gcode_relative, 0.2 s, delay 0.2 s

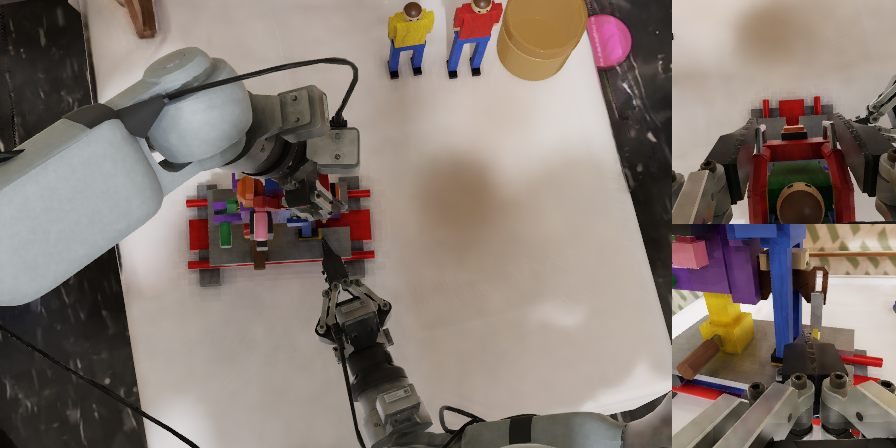R 392 -28 86, 98 9 -17, 9 -100 -1, 0. L 426 -53 208, -6 -39 -92, -98 19 -1, 49. Camera 107 33 1359, 23 -6 -97, -25 -97 0

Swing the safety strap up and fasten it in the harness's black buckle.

T2 G91 G1 X0.3 Y0.4 Z0.2 A-0.3 B-0.1 C-0.1 S4.6
